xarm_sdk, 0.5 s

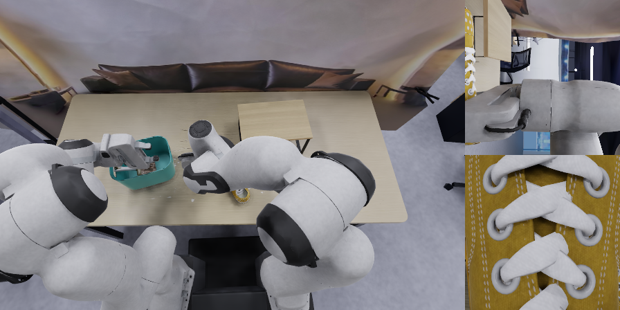R 379 54 162, 1 -1 -100, 8 -100 1, 69. L 376 240 305, -1 -100 0, 0 0 100, 76. Camera -14 -26 1065, 44 -1 -90, -4 -100 -1
right.set_servo_cartesian([378.5, 53.8, 162.1, 179.2, -0.4, 4.7])
right.set_gripper_position(747)
left.set_servo_cartesian([375.5, 240.3, 304.7, 89.9, 0.1, -0.5])
left.set_gripper_position(831)

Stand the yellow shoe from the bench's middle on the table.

right.set_servo_cartesian([338.1, 116.3, 41.5, 180.2, 0.0, 4.7])
right.set_gripper_position(296)
left.set_servo_cartesian([375.3, 240.3, 304.7, 90.0, 0.0, -0.4])
left.set_gripper_position(846)
